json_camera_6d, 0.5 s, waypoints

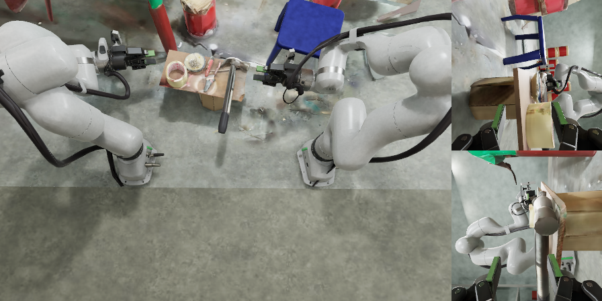R 125 -314 1069, -99 -13 -5, -8 22 97, 64. L -304 -390 1109, 96 -17 22, 20 -15 -97, 64. Camera 1231, 1 -22 -98
{"right": {"position": [0.125, -0.314, 1.069], "rotation": [0.118, -0.967, 0.226, -0.082, 0.217, 0.973], "gripper": 0.064}, "left": {"position": [-0.304, -0.390, 1.109], "rotation": [-0.200, -0.974, 0.110, 0.197, -0.150, -0.969], "gripper": 0.064}}

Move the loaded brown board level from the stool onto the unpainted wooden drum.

{"right": {"position": [0.135, -0.296, 1.091], "rotation": [0.084, -0.971, 0.224, -0.006, 0.224, 0.975], "gripper": 0.064}, "left": {"position": [-0.321, -0.408, 1.108], "rotation": [-0.231, -0.965, 0.125, 0.208, -0.175, -0.962], "gripper": 0.064}}
